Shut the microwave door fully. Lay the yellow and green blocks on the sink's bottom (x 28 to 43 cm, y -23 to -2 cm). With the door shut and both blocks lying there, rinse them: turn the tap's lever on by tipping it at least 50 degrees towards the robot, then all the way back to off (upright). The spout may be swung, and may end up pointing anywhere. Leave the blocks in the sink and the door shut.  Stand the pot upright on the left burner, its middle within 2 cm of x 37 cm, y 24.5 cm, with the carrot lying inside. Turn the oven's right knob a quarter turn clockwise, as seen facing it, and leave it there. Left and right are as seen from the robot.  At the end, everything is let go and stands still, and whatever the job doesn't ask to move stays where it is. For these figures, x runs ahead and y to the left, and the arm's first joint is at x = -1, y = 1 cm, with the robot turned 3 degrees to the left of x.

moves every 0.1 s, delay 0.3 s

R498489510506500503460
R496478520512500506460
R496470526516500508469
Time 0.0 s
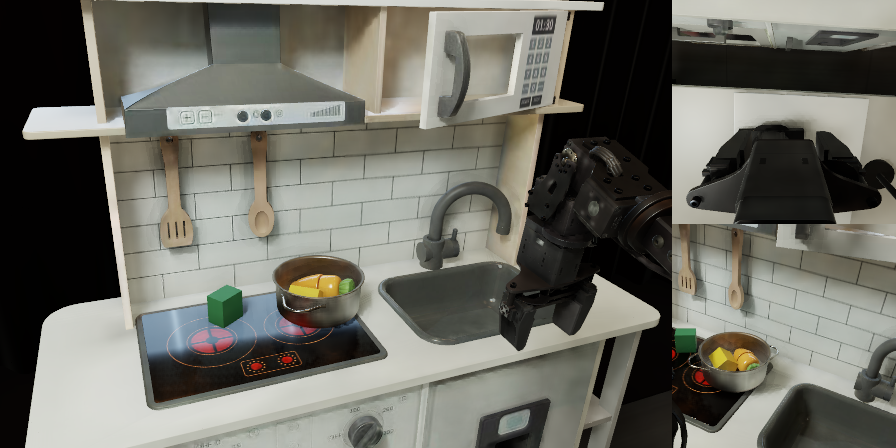C523 R543571357497599510409502458051

R497469528518501509488
R497468528518501509500
R497467528518501508500
R496467528518501509505
R496468528517501509505
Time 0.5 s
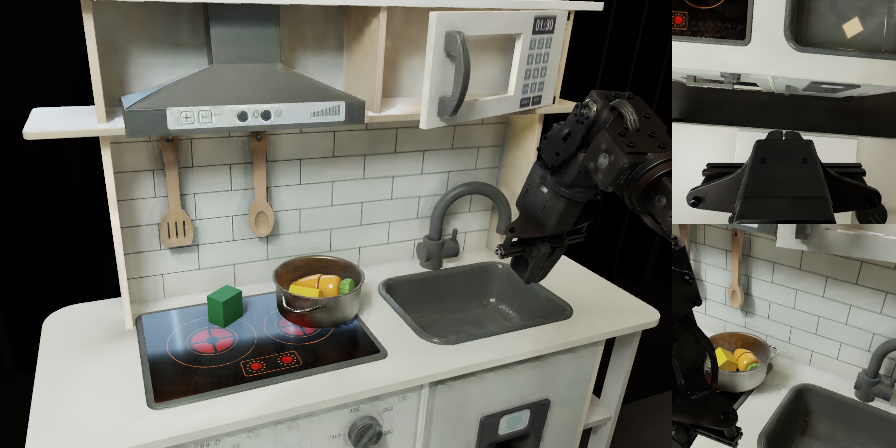C523 R541555370483591537410501456000

R497468528517501509505
R497467528518501509505
R498467527518501508500
R497467527517500508500
R493467529517499509500
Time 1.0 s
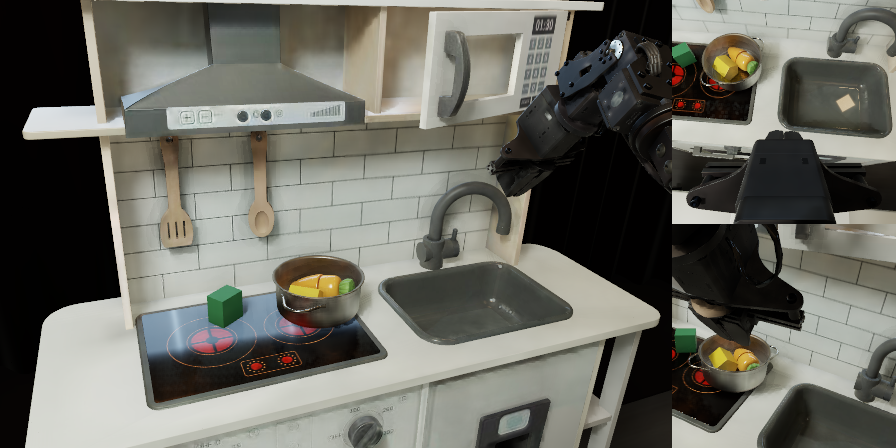C523 R539540383470574561410500456001

R490467531517499510500
R486476530512500508500
R483484530508500505500
R484490523504499503500
R481496522
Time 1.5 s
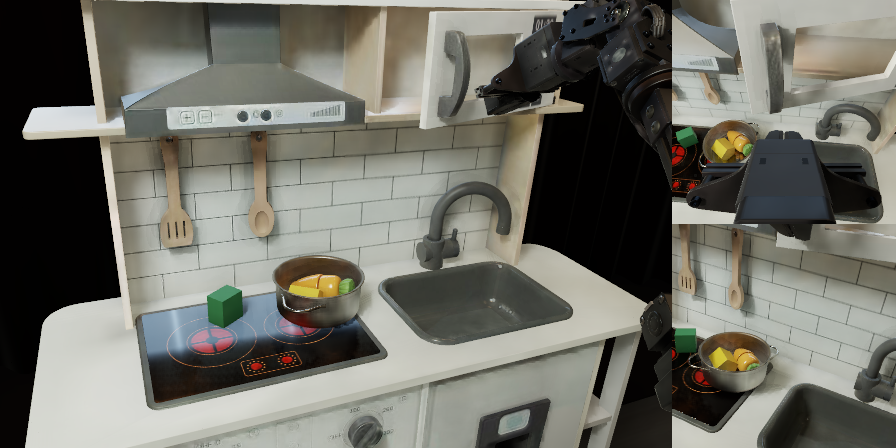C523 R536524398462548579410502456001

R477498525
R480500518
R481501516
R484498516
R484499516
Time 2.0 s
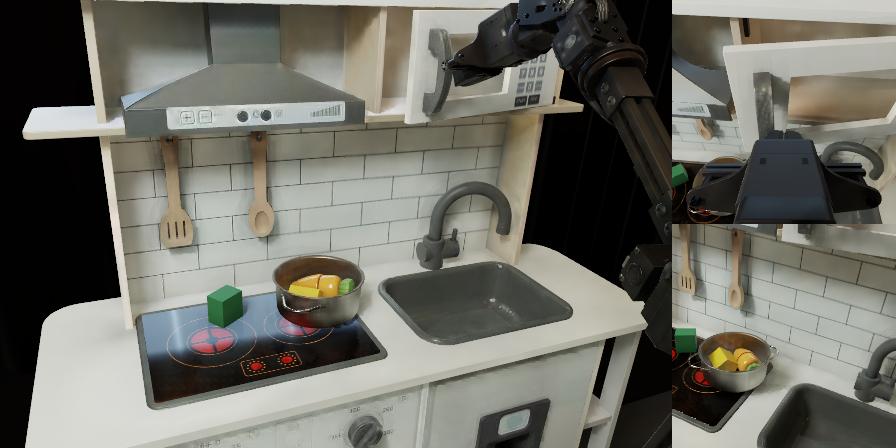C523 R529522410461545580411502455001

R488499510
R489500508
R490499508
R491499507
R491499506
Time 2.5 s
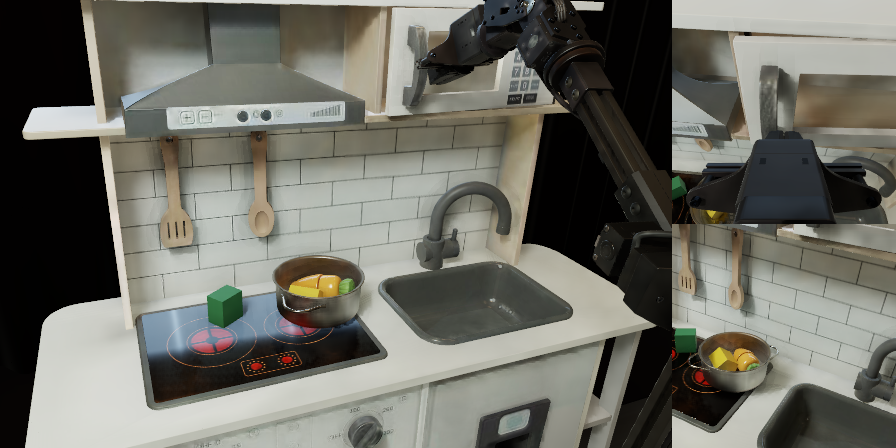C523 R524522417461545580410502455001

R492498505
R491498505
R491498505
R492498503
R492500501
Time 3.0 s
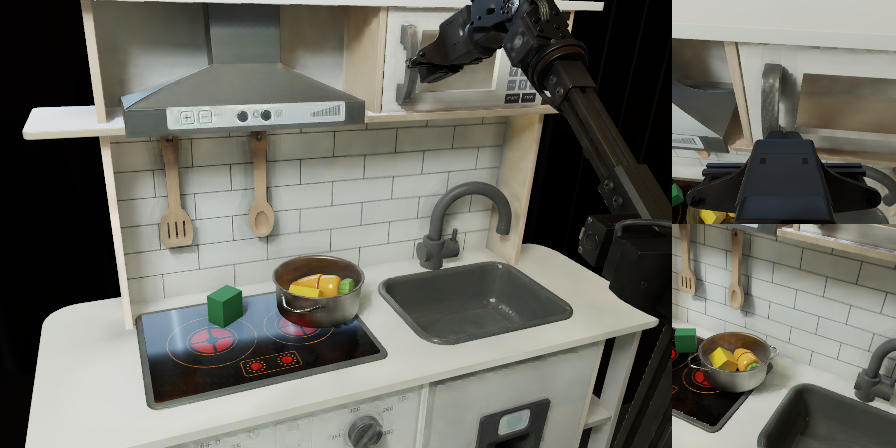C523 R523522420462545581410502456001

R492501501
R492501500
R492500500
R492501500
R493501500
R493500500
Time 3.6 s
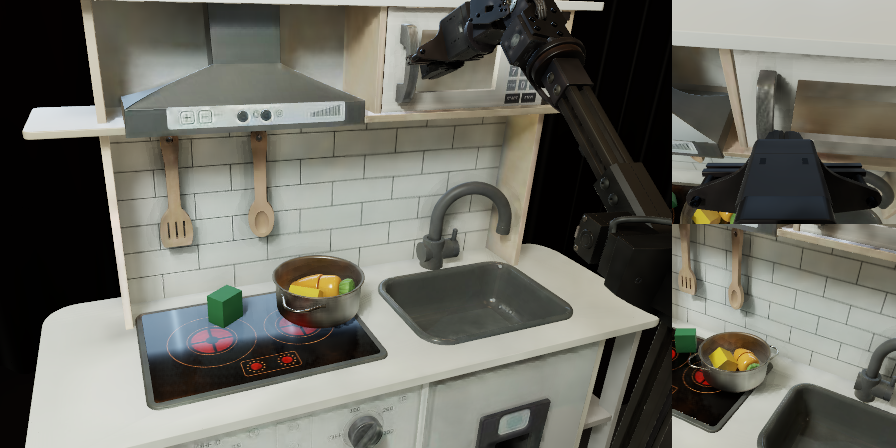C523 R523521421463544582410503457001

R494501500
R495501500
R494507486498496498540
R493514473496494495540
R491514470495493496535
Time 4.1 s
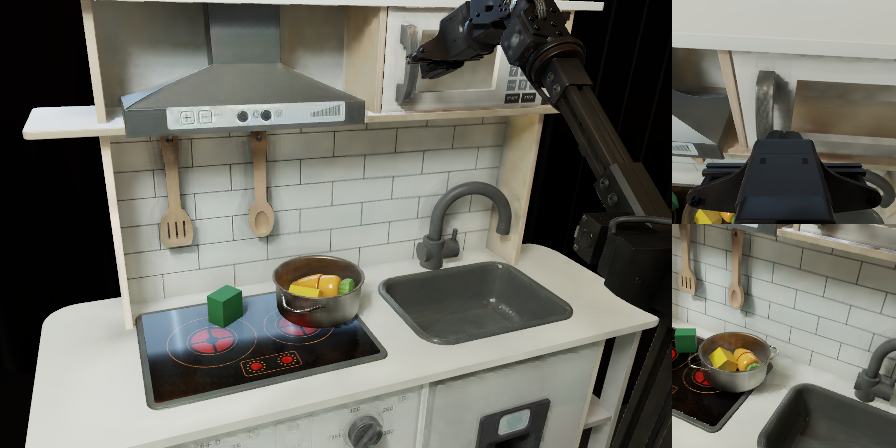C523 R523521421463544582409503458001

R489514473495494495516
R491516474495496494505
R488519475494495494500
R485521481494495494500
R482522487495496494500
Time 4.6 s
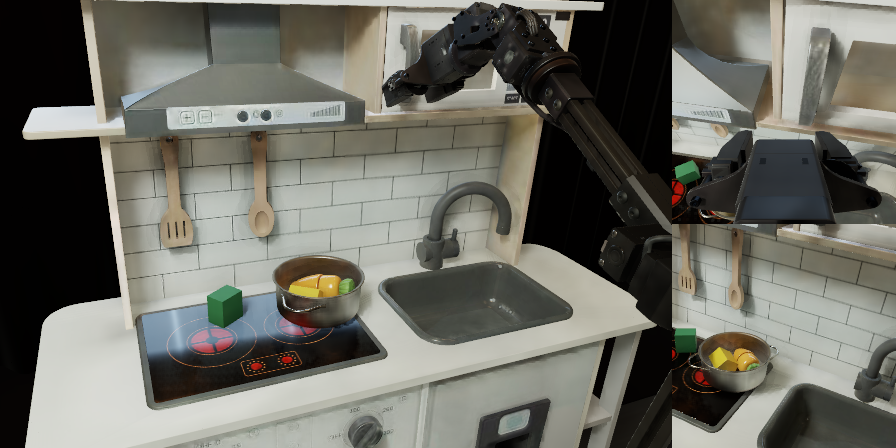C523 R515530412458553573415504448050

R480524490494496493500
R489515493496498495500
R489517493496498495500
R486522492495497494500
R481525490494495493500
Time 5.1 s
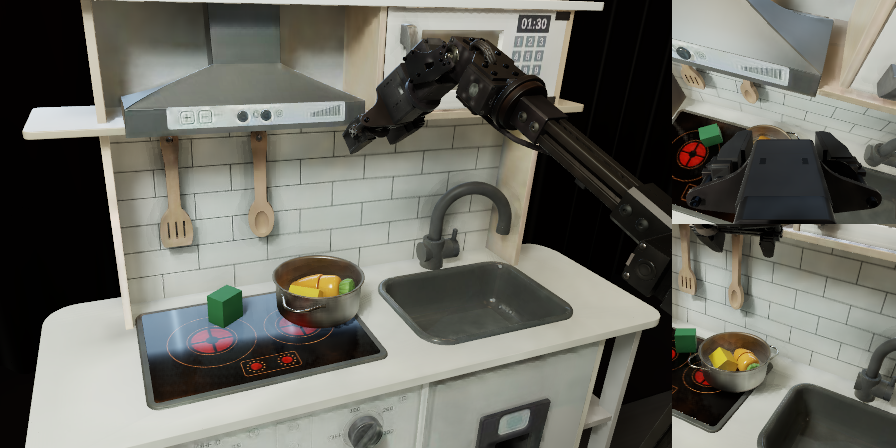C523 R504541405457564564421507439050

R480526491493496493500
R480526492494496493500
R481527492494496492500
R480526495494496492500
R478524499494495493500
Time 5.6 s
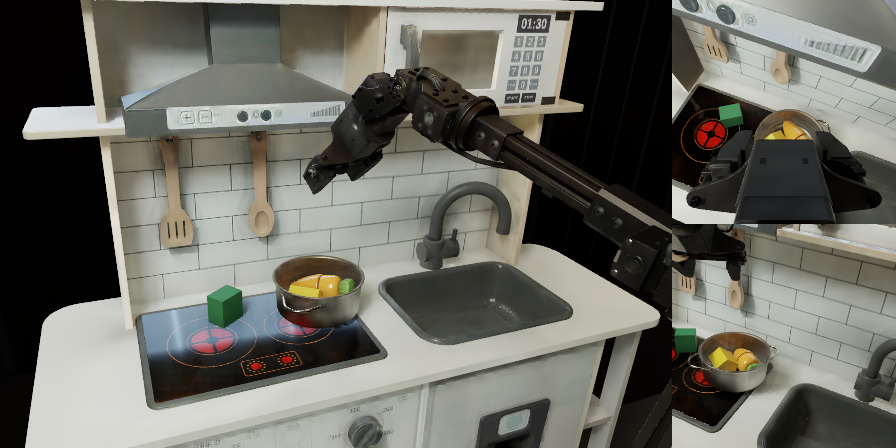C523 R492553401458574553428509431050

R481522501494496493500
R482522504494496493500
R482523506494495493500
R482526507494495493500
R482527509494495493500
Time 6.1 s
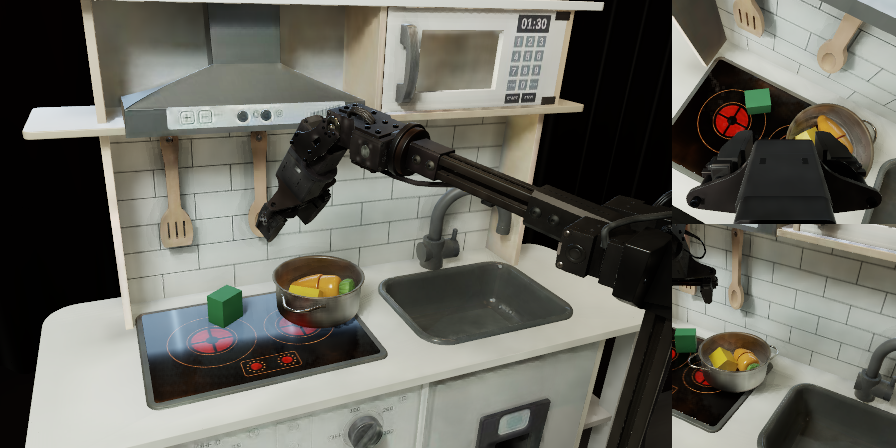C523 R480565400462582542435509425050

R483524511494496493500
R487521511494497493500
R492517509495498495500
R495513508496499496500
R497509508497499497500
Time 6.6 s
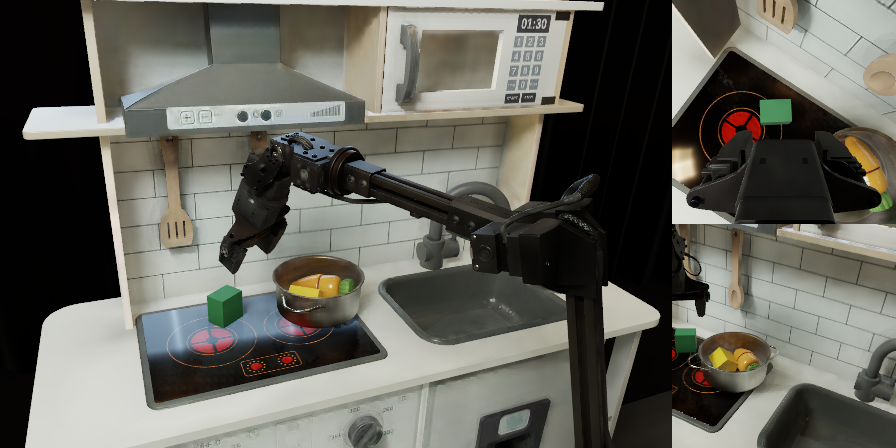C523 R469577404468589531443508418050

R498507507498499497500
R500506506498499497500
R501504506
R502503505498500498500
R502501505
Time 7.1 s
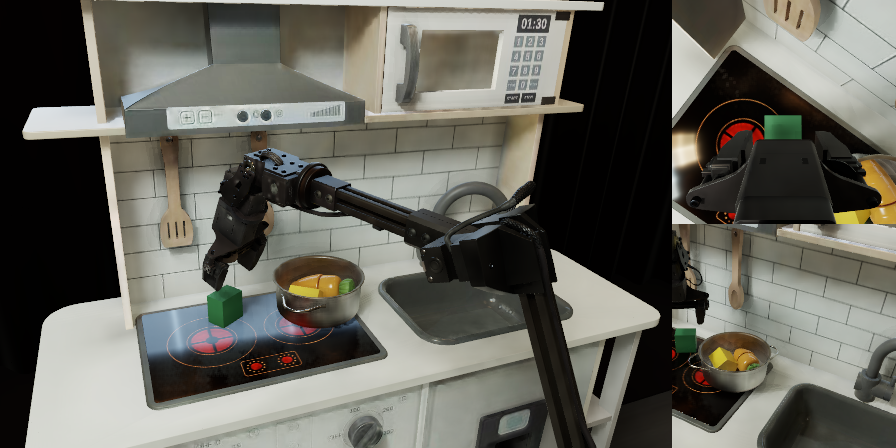C523 R464584406471592526446507416050

R502501505499500498500
R503502505498500498500
R504500504
R506497504
R507496504
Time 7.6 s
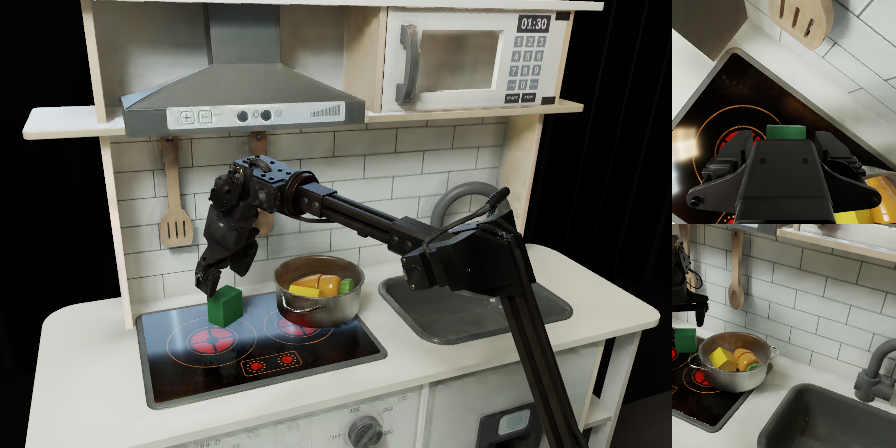C523 R461587407473593523448506415050

R507495503
R507495503
R507495503
R506495504
R504497503
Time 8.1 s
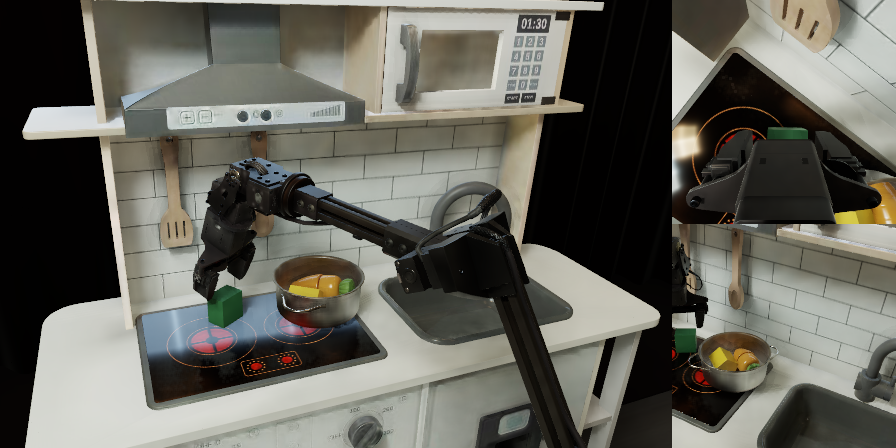C523 R461587407473594523448506415050

R502498501
R501498500
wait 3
R502508503498500499500
R503514506497501498500
R504516507496502498500
R504513506497501498500
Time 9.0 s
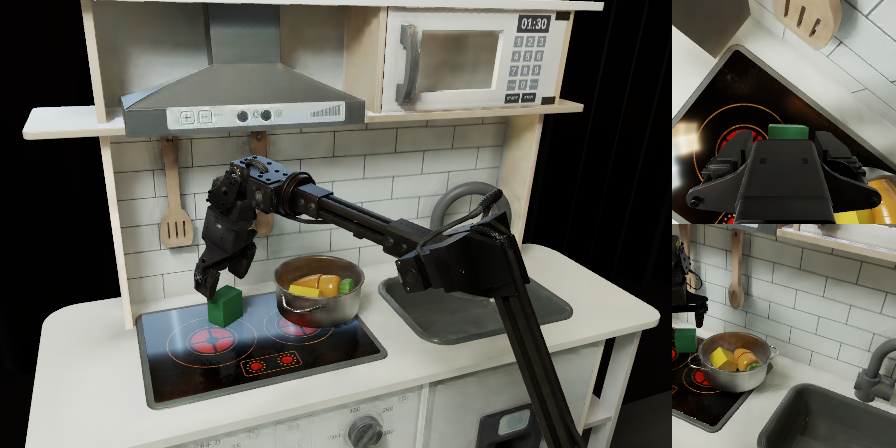C523 R462587407473594522449505414050

R502512504497500499500
R501511503497501499500
R500511503
R501511503498501498500
R501511503497501499500
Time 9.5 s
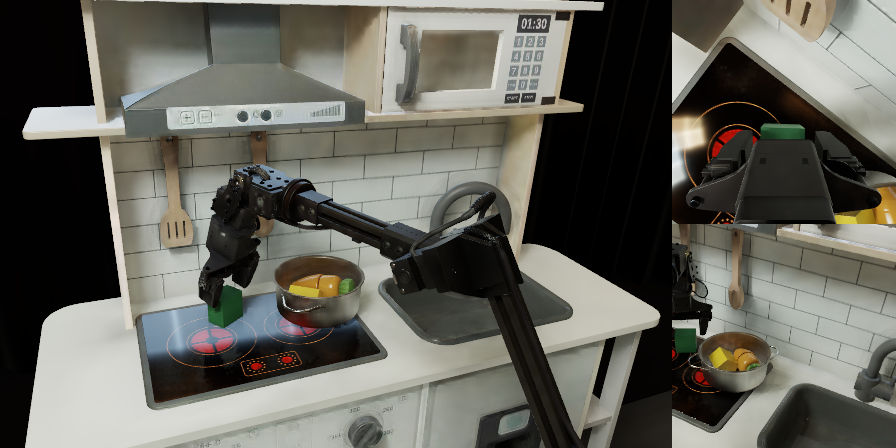C523 R463591408475595518448502414050

R500511503497501499500
R501509503
R501506502
R501504502
R501504502
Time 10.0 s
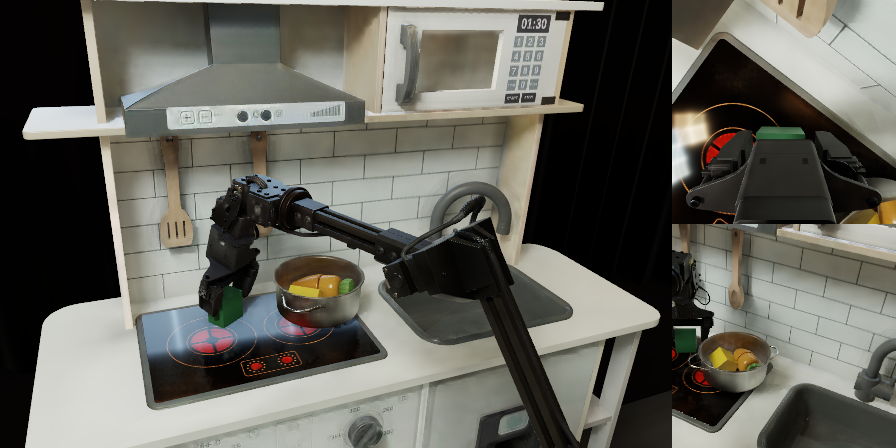C523 R462595408476596515448500415050

R502504501
R502503501
R501503501
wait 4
R500500500500500500460
R500500500500500500460
R500500500500500500464
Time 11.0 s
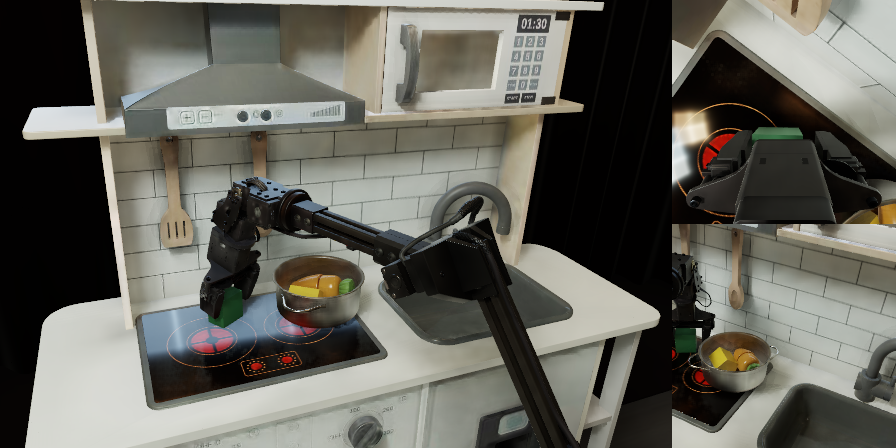C523 R463595409477596515447500415050

R500500500500500500464
R500499500500500500464
R506485498505496501490
R512470496511491502490
R516459495515490504490
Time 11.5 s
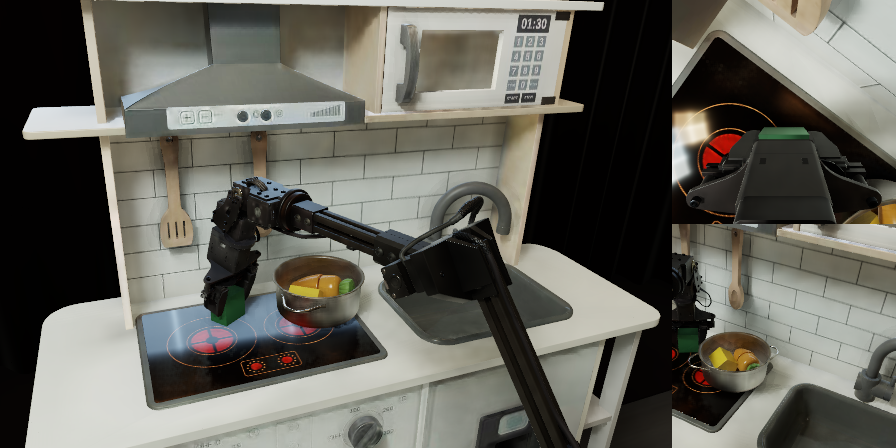C523 R463595408477596514449500414037

R517452496517490505490
R522456497515488505490
R525462498513487504490
R532474504509487502490
R535482507506487501490
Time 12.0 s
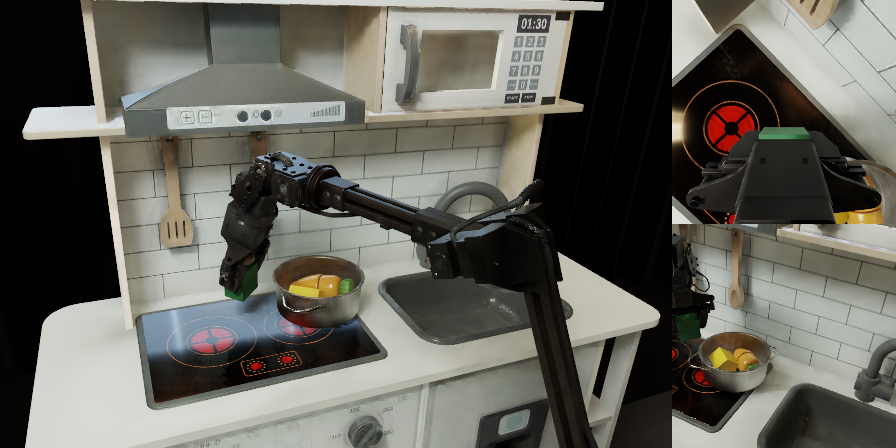C523 R471580406468591528469518407037

R527490508504493500490
R527495508502493499490
R532500507501488497490
R531501508500491497490
R533501509500492497490
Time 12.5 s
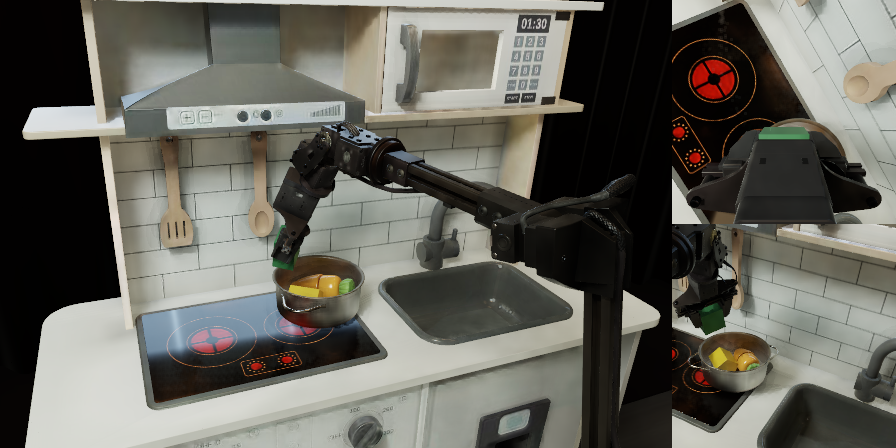C523 R485575409462588527492526404037

R535502509501488497490
R531502508500491498490
R531502510500492497490
R533502511501489496490
R530502511501492498490
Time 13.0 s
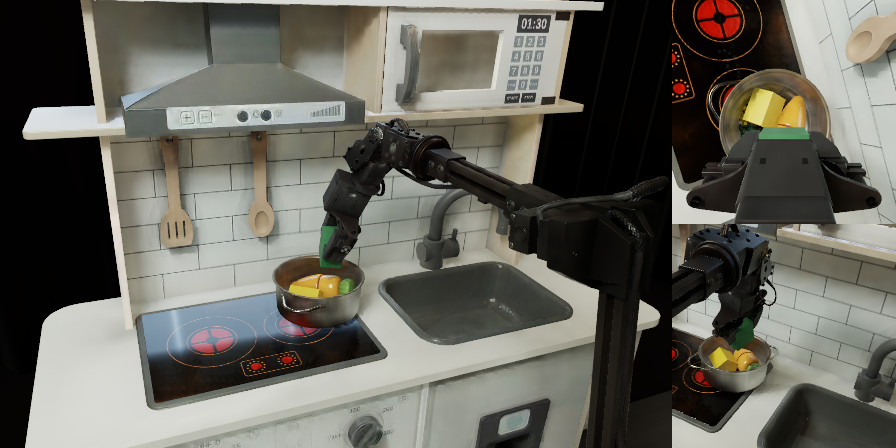C523 R499576414462590521510527404037

R531503511500491498490
R533503511500488497490
R530503510500491497490
R531503510500492497490
R533503510501489496490
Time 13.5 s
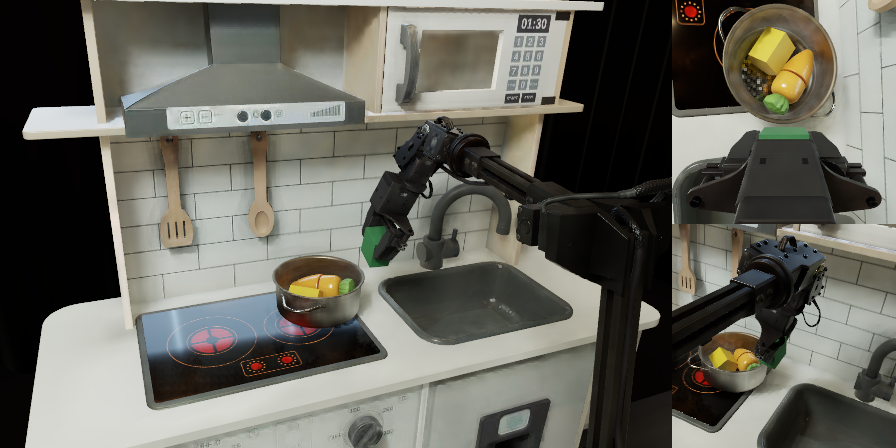C523 R516578419464592513535527410037

R530503510501491497490
R531505509500491496490
R533505509500489495490
R532505509500491496490
R532510509498490496490
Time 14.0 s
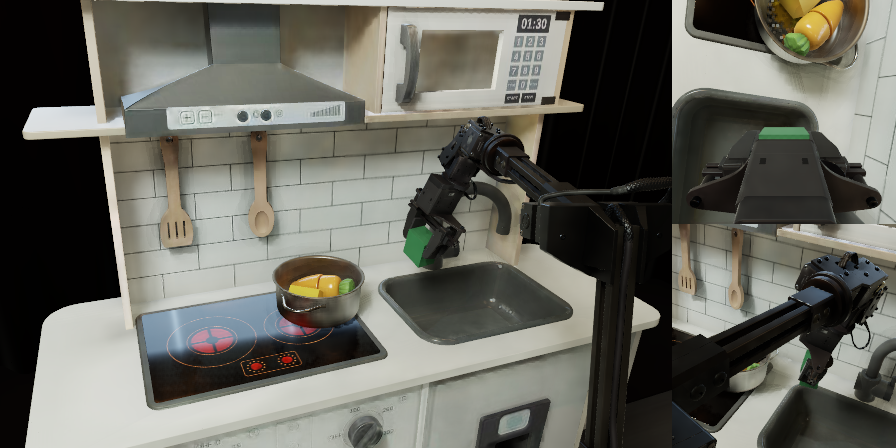C523 R531580423466594508555526420037

R534514509498488495490
R528514508498491496490
R524519505496492496490
R522525505495490495490
R519526504494491495490
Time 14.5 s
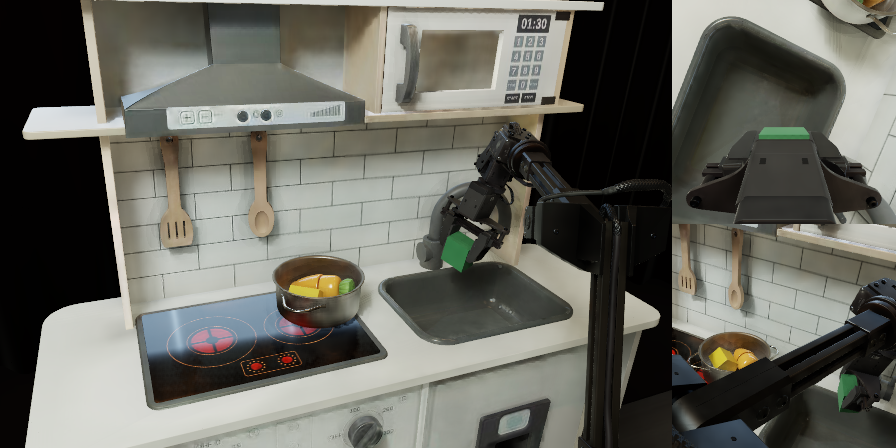C523 R545586427471596500571522433037

R515529504493493495490
R512530503493494496490
R509528502494494497490
R507519502496496497490
R505514502497497497490
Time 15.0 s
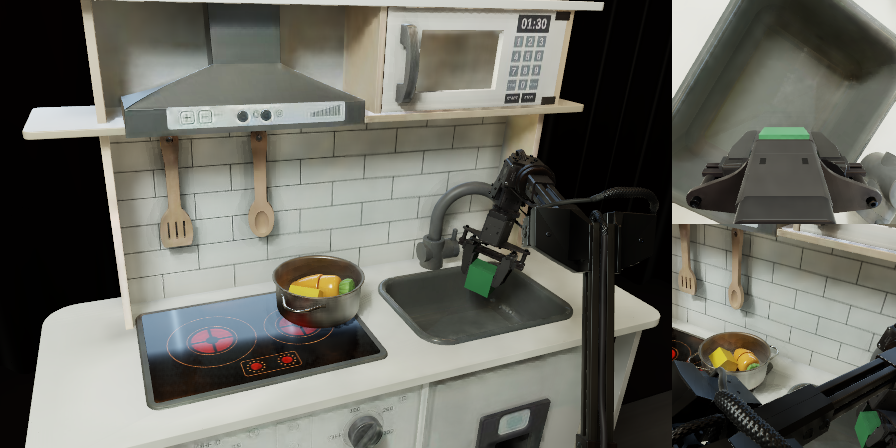C523 R553600429479597487582510443037

R505513501497497497490
R504512501497497498490
R504510501498497498490
R504508501499498498490
R503506501499498498490
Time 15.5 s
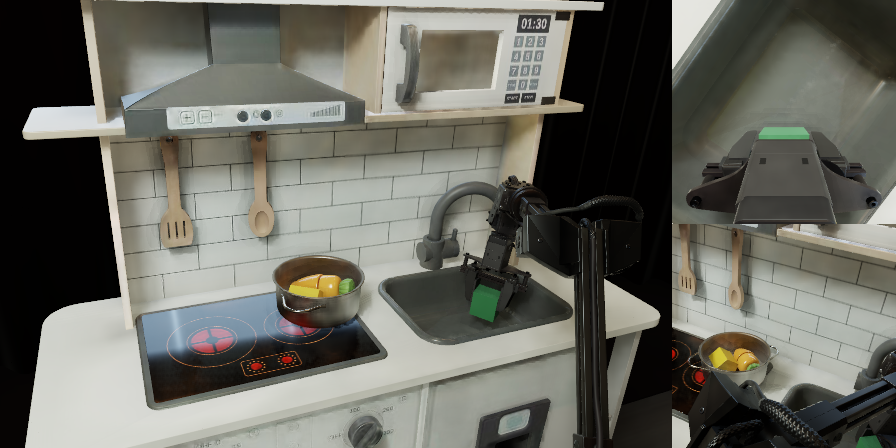C523 R555607430482596481585505447037

R503506500
R503507501499498499490
R503506500498498498490
R503504501
hold
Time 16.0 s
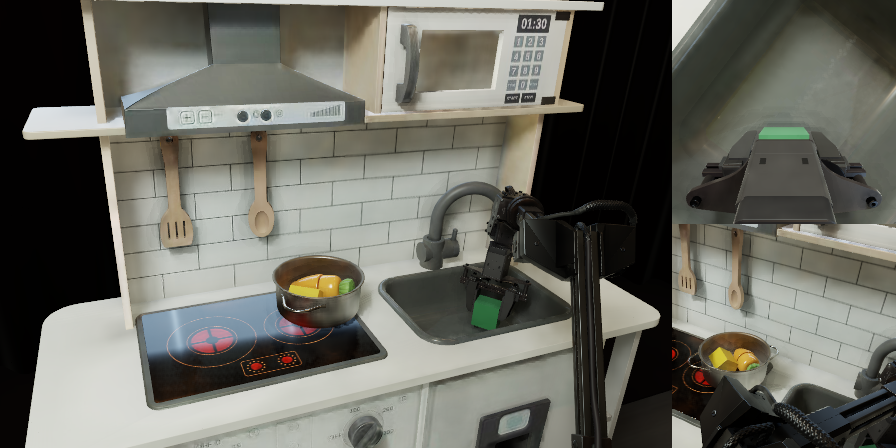C523 R556611429484596477587502450037

hold
hold
R501500500500499499515
R500499501500500500515
R498483500500501500512
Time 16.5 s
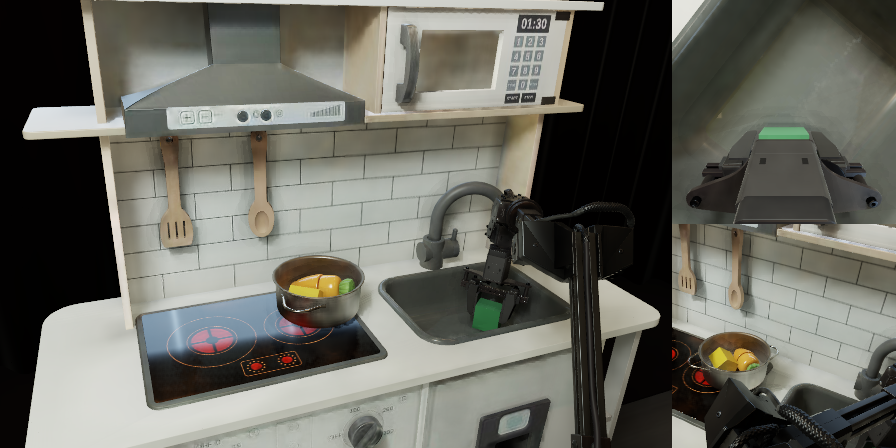C523 R556611430485596477587501450037

R497466498
R489459498507499503500
R481455498515496506500
R472463494515497505500
R467474492514499503500
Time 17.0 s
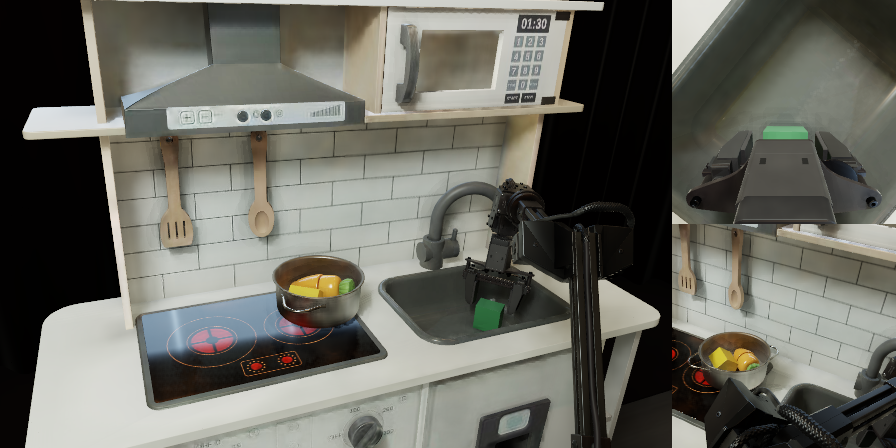C523 R556601429484597480587504451050

R461480491512497503500
R474485494508498502500
R474487494508498502500
R468487492510498503500
R462485490511497503500
